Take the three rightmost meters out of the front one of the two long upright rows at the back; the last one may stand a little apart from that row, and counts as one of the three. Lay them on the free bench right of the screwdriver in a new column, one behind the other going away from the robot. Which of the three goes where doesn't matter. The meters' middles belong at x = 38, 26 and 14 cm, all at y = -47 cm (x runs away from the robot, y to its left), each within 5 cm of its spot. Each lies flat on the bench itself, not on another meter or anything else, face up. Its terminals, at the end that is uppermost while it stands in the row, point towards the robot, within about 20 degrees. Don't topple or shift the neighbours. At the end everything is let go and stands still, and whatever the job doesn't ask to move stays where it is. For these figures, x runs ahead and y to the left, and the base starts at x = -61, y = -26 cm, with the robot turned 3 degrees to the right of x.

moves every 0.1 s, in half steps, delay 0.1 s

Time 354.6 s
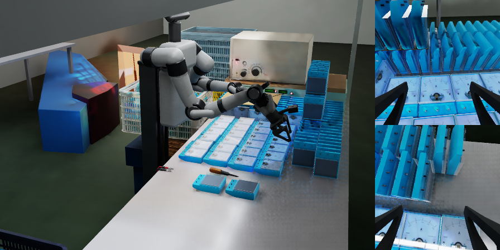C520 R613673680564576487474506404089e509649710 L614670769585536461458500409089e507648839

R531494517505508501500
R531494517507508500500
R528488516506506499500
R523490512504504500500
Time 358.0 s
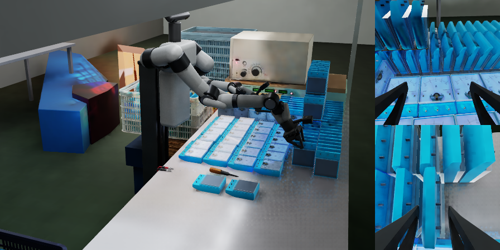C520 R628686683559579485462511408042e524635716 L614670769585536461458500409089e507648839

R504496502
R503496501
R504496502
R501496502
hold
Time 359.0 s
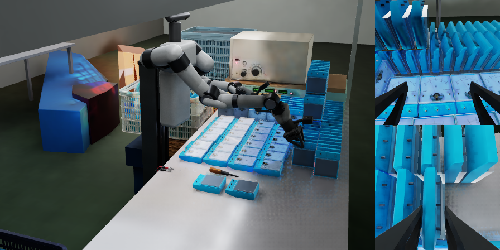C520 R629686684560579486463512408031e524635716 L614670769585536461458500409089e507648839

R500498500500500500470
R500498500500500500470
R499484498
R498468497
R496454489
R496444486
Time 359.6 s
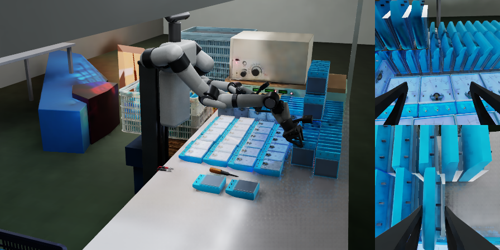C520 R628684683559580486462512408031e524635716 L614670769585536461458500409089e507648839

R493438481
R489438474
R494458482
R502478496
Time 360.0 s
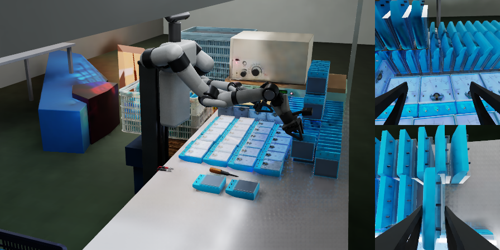C520 R625675679559580486462512408031e523636715 L614670769585536461458500409089e507648839

R503494505
R502496503
R502496503
R503494505
R504494502
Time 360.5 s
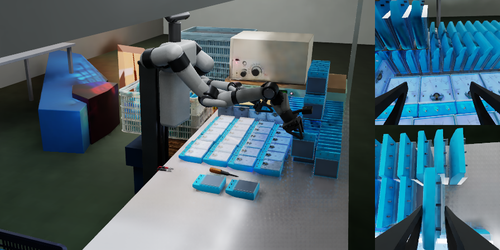C520 R625673678559579486462512408031e523636714 L614670769585536461458500409089e507648839

R503494501
R502496499
hold
hold
hold
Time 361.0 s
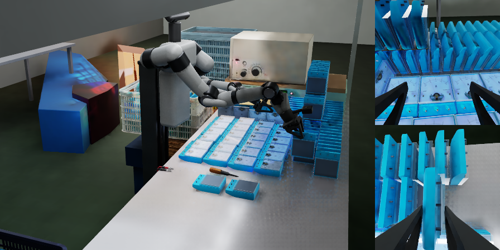C520 R626673679559579486462512408031e523636714 L614670769585536461458500409089e507648839

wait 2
R472496488495492499490
R446492476488484495490
R432498463486484496490
R424512461486484499490
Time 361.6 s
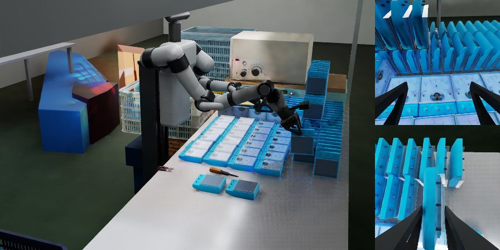C520 R623668678564576487469510405031e519640711 L614670770585536461458500409089e507648839

R423508466485482497490
R425502470484480496490
R450504478490488499490
R450506481488488500490
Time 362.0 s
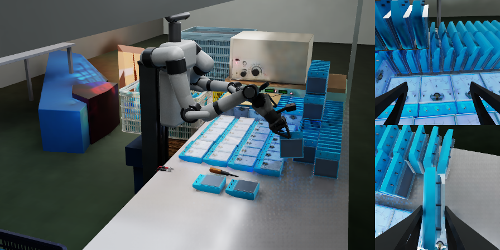C520 R607670670567573488482500402031e501650699 L614670770585536461458500409089e507648839

R440498484488482495490
R425498474483480494490
R448506477487490498490
R448508482490488499490
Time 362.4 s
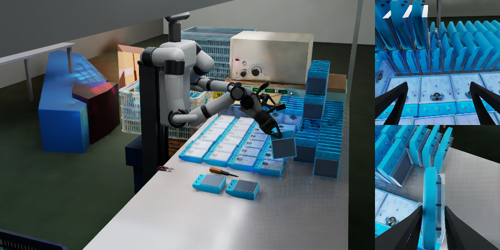C520 R597669667571570490493492401031e487653690 L614670770585536461458500409089e507648839

R441498486488482495490
R425494474483480494490
R448504482489490497490
R447510489490488499490e428486475
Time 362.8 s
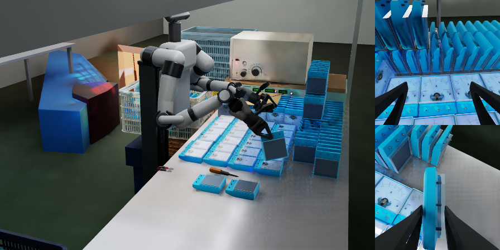C520 R586668663574567492504484401031e472653684 L614670770585536461458500409089e507648839

R439500491488482495490e411480471
R422496473481482495490
R447506484487488498490
R449514500493486500490
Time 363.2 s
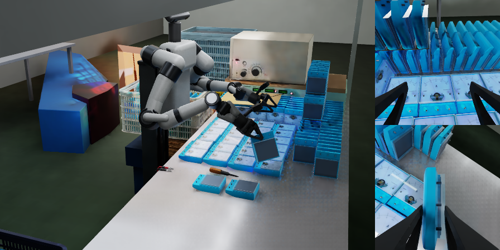C520 R575668660577564494513475404031e456650679 L614670770585536461458500409089e507648839

R439504498490482494490
R424500484483480494490
R449512500491486501490e428424451
R445514493488488503490
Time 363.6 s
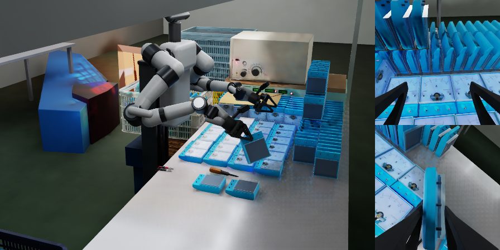C520 R563669660579561501524470408031e440643677 L614670770585536461458500409089e507648839

R438500485484484493490
R423510487479480496490
R446528506492488502490
R441530506497488502490
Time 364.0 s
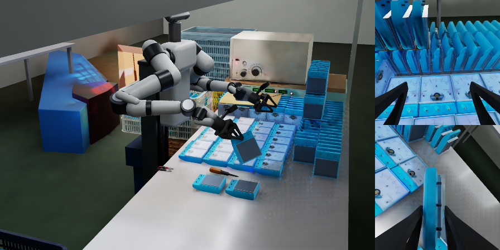C520 R553667656582558502531458415031e427630674 L614670770585536461458500409089e507648839

R436510493488482495490
R423510482484482496490
R445520493493490500490
R446516494492490498490e473526564
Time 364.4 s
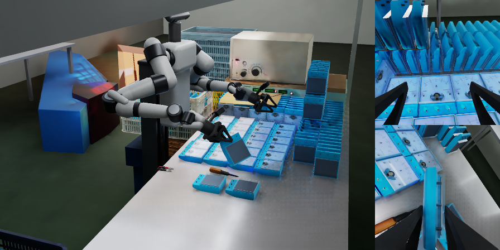C520 R543668656582556508541452422031e419632683 L614670770585536461458500409089e507648839

R438506489485484495490e477534576
R421508479484484493490
R444512484492492498490
R449510488492492498490e499528554
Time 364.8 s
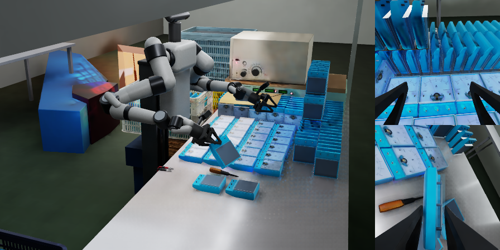C520 R530671654583554514547445431031e414638697 L614670769585536461458500409089e507648839

R439508491485484495490e504530555
R424510481484484493490
R449510483489492497490
R451510491489490497490e512520528
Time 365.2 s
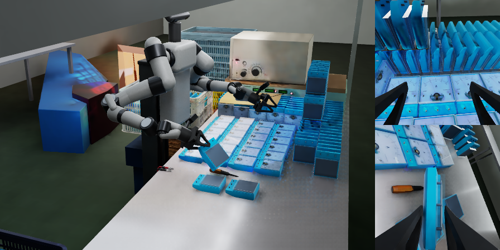C520 R519673653583553518552439440031e414642705 L614670769585536461458500409089e507648839

R440512496488484495490e516524528
R423520482485486495490
R453512490491490496490
R457510493491488496490e515514503
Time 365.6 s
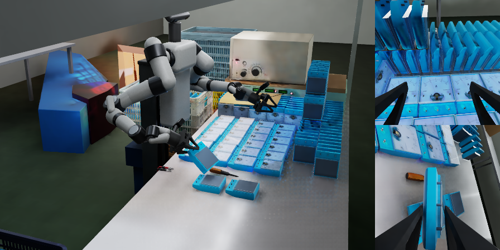C520 R507676651582552522556432452031e416645709 L614670769585536461458500409089e507648839

R444516495488482495490e520516498
R430522487486484492490
R458514495493490495490
R465518495494490497490
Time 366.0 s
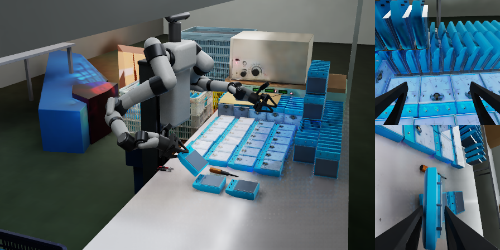C520 R495680650581552527559427464031e418647708 L614670769585536461458500409089e507648839

R461522497493488495490e516506484
R454530492494492497490e516506484
R466520494495494496490
R481508495
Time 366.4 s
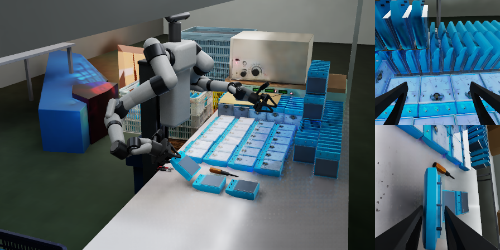C520 R488685650579552531560425472031e420647704 L614670769585536461458500409089e507648839

R493508495
R496512498
R494516497
R494514497
